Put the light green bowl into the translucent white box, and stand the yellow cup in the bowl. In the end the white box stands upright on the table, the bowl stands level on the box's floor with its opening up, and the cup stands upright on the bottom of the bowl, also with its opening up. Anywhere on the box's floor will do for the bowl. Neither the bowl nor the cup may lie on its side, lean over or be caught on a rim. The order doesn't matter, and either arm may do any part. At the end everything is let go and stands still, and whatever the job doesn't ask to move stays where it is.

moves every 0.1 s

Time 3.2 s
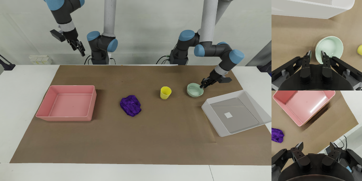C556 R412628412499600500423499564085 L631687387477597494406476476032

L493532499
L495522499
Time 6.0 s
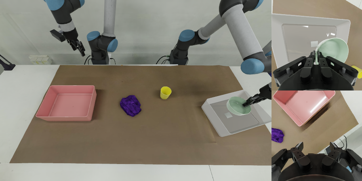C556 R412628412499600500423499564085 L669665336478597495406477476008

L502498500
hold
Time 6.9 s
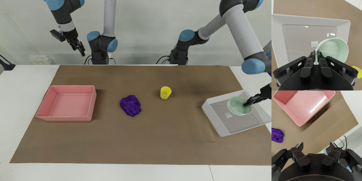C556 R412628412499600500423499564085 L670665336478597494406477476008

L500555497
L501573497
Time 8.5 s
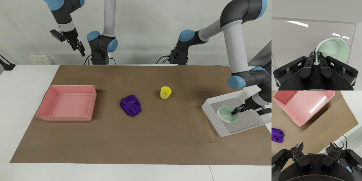C556 R412628412499600500423499564085 L670693335478597494406477476008

hold
hold
L500499500500500500524
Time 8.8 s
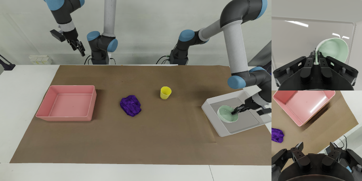C556 R412628412499600500423499564085 L670693335478597494406477476008

L500499500500500500524
L503485501500500500524
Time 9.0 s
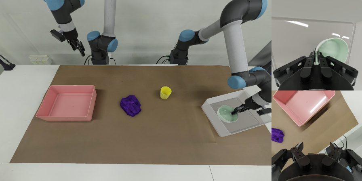C556 R412628412499600500423499564085 L670693335478597494406477476010

L506471502500500500524
L502455505500501499520
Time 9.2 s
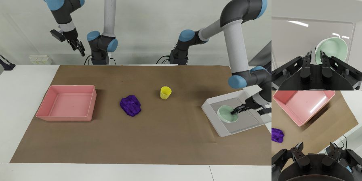C556 R412628412499600500423499564085 L671692336477597495406477476029

L497443508500502499505
L477439515500503498500
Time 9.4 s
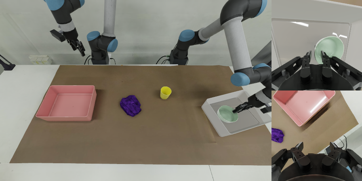C556 R412628412499600500423499564085 L671686337478597495405477477032

L459439521500503498500
L437447528499504498500
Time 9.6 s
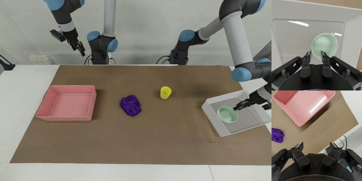C556 R412628412499600500423499564085 L668681338478598496405478478032

L421455533499504497500
L410466537499504497500
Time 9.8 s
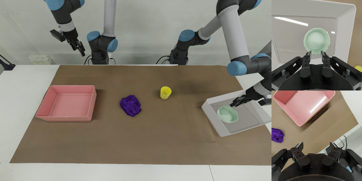C556 R412628412499600500423499564085 L660675341479598496405479479032

L403473538500505497500
L399480539500505497500
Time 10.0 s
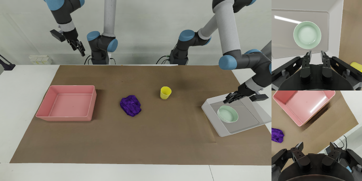C556 R412628412499600500423499564085 L646671347481598497404480481032

L398485539500505497500
L397489539500505497500
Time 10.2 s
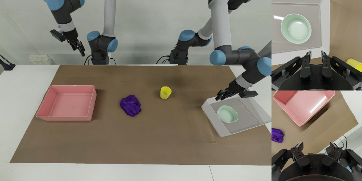C556 R412628412499600500423499564085 L634669351482598498403482483032

L396492539500504497500
L396495538499504497500
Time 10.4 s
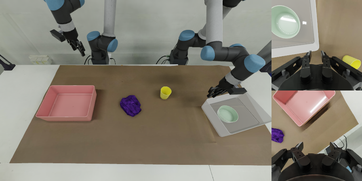C556 R412628412499600500423499564085 L625668355483598498403483485032

L396497538499504497500
L396499538499504497500
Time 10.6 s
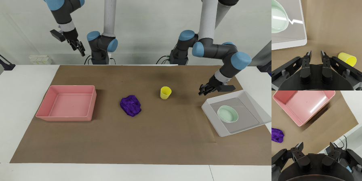C556 R412628412499600500423499564085 L612668359484599498402484486032

L396501538500505497500
L396502538500505498500
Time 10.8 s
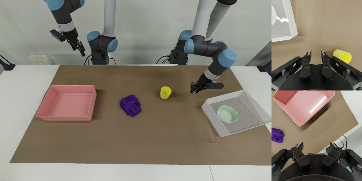C556 R412628412499600500423499564085 L600668364486599499402485488032

L397503537500505498500
L409503533500504498500
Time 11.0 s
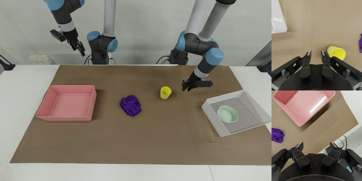C556 R412628412499600500423499564085 L585669369487599499401487491032

L420502529499503498500
L444501521
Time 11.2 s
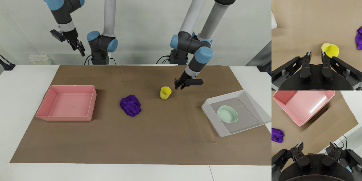C556 R412628412499600500423499564085 L577670372488599500401488492032

L464499514
L480498508
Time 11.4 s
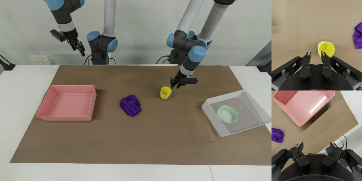C556 R412628412499600500423499564085 L569670375488599500401488493032

L490497504
L495497502
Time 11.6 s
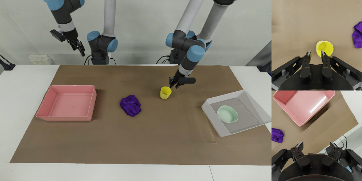C556 R412628412499600500423499564085 L568670375489599499401489493032

L498497501
L499497501
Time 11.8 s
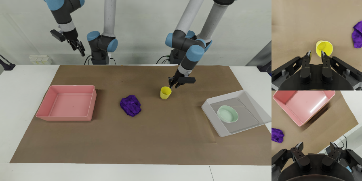C556 R412628412499600500423499564085 L568670375489599499401489493032

L500498501
hold
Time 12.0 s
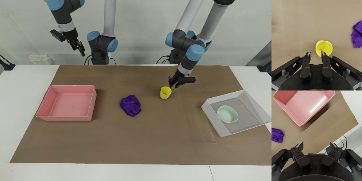C556 R412628412499600500423499564085 L568670375488599499401488493032

hold
hold
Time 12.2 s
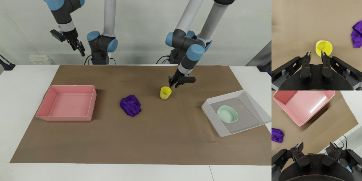C556 R412628413499600500423499564085 L568670376488599499401488493032

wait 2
L498517499
L496532499
L494543499
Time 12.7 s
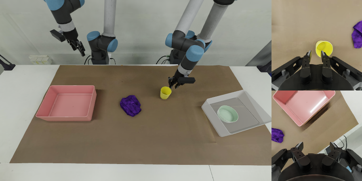C556 R412628413499600500423499564085 L567672375488599498401488493032

L493548500
L494546500
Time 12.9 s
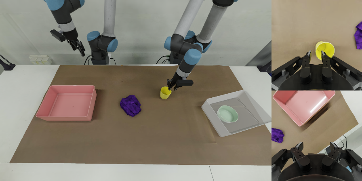C556 R412628413499600500423499564085 L566678375488599498401488493032

L495543501
L496532501
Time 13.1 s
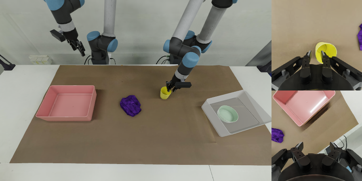C556 R412628413499600500423499564085 L566682375488599498401488493032

L497523501
L498514501501500500490
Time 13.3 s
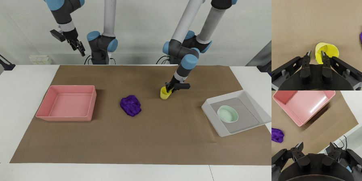C556 R412628413499600500423499564085 L565685375488599498401488493032

L499508501501500500490
L500505501501500500468
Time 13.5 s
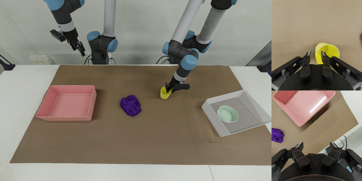C556 R412628413499600500423499564085 L565686375488599498401488493029

L500504501501500500468
L503489499501500500473
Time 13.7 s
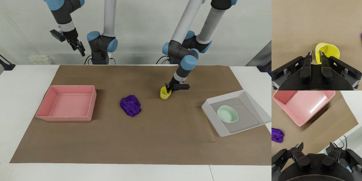C556 R412628413499600500423499564085 L565686375488599499401488493018

L505473498501500500478
L519454492500500500487
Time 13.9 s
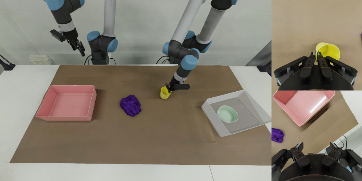C556 R412628413499600500423499564085 L566686375488599499401488493005

L532437486500500500495
L552433478499500500495
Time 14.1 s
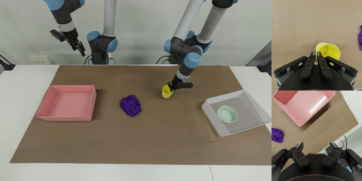C556 R412628413499600500423499564085 L569679374488599500401488493005

L568433472499500500495
L582442466
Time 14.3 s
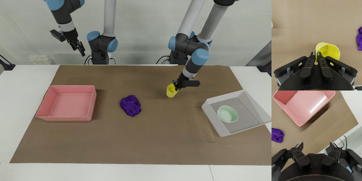C556 R412628413499600500423499564085 L574673372488599500401488493005

L591450463
L597459461
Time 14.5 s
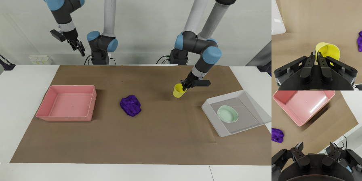C556 R412628413499600500423499564085 L587665366489599500401489493005

L601466460
L603473459
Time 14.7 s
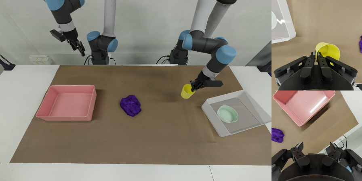C556 R412628413499600500423499564085 L598661361488599499401488493005

L604479459
L605484458
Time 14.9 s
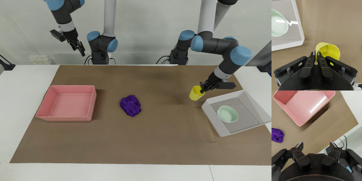C556 R412628413499600500423499564085 L608659357488599499401488493005

L606488458
L606491458
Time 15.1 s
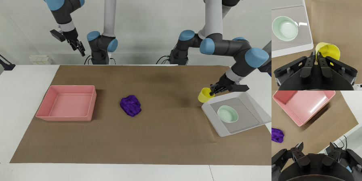C556 R412628413499600500423499564085 L620658352488599499401488493005

L606494458
L606496459
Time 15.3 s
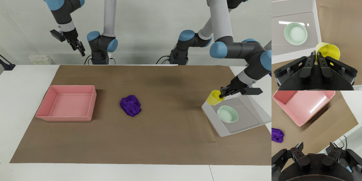C556 R412628413499600500423499564085 L636657346488599499401488493005

L605498459
L593499464
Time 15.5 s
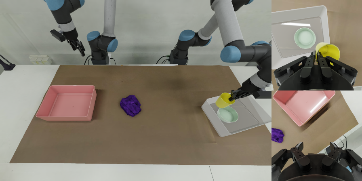C556 R412628413499600500423499564085 L648657341488599499401488493005

L582500469
L558499478
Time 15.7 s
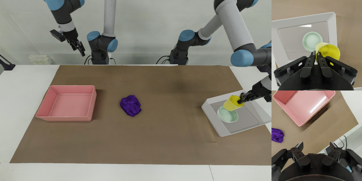C556 R412628413499600500423499564085 L656657337488599499401488493005

L537499486
L521498493
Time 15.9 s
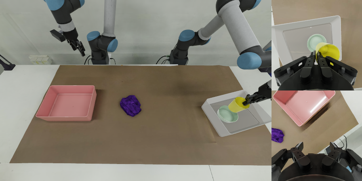C556 R412628413499600500423499564085 L663657335488599499401488493005

L511498497
L506498499
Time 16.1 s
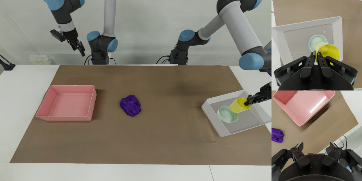C556 R412628413499600500423499564085 L665657334488599499401488493005

L503498499
L502498499
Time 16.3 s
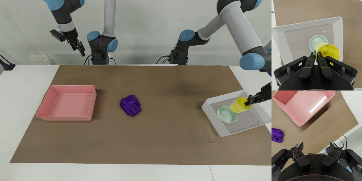C556 R412628413499600500423499564085 L665657334488599499401488493005

L501499500
hold
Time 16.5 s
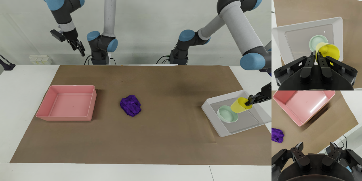C556 R412628413499600500423499564085 L666657334488599499401488493005

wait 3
L499516500
L500533499
L500554499
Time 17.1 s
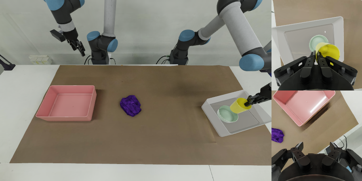C556 R412628413499600500423499564085 L666660334488599499401488493005

L501570498
L501570499
